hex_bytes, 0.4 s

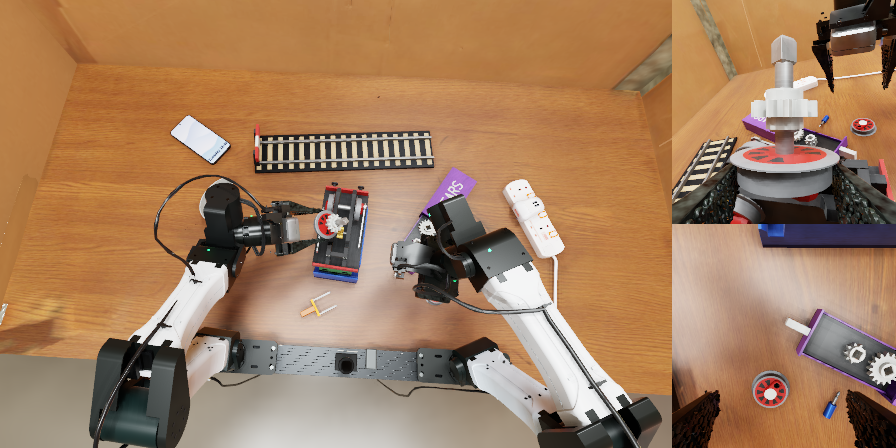R 177 748 143, -21 98 7, 16 -4 99, 68. L -27 697 224, 98 14 14, 10 26 -96, 47. Camera 901, 1 95 31, 100 -1 0

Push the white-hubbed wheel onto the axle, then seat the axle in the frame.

62279094581F6D089143B800800800800800800AEA
